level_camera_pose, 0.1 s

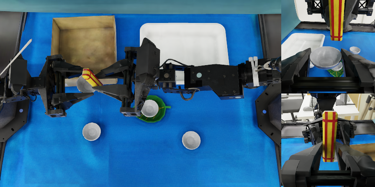R -94 538 185, -98 19 5, 5 2 100, 21. L -130 588 201, 100 0 9, 9 0 -100, 53. Camera 798, 0 96 28, 100 0 0
R476635296402519505505502600021 L468647300600500509509500400053

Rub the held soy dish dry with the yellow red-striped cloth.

R472634298401511506506502600000 L468647300600500509509500400013
